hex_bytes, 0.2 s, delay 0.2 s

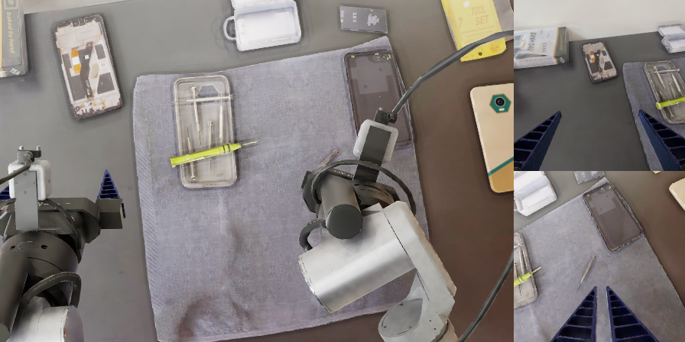R 121 1028 254, 5 84 54, 95 12 -27, 15. L -248 1004 254, 0 58 81, 100 -1 1, 103. Camera 1117, 0 97 25, 100 0 0

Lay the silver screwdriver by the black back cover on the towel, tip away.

80680D803807803815DE5800800800800800800000
